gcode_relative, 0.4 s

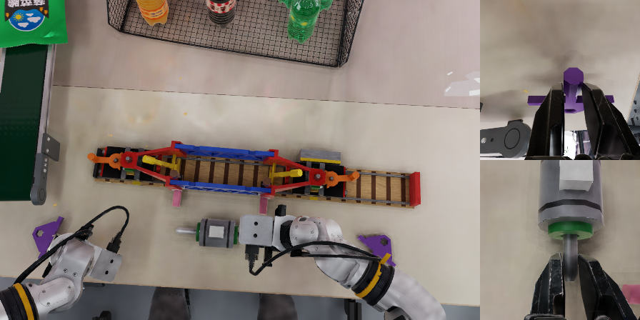R 211 -45 33, 3 61 -80, 100 -4 1, 12. L 181 298 40, 17 42 -89, -93 35 0, 13. Camera 139 -29 850, 26 1 -97, 3 -100 0

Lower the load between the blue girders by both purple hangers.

T1 G91 G1 X0.0 Y0.0 Z0.0 A0.0 B0.0 C0.0 S0.0
T2 G91 G1 X3.5 Y-11.8 Z9.6 A-6.1 B1.3 C1.0 S0.0
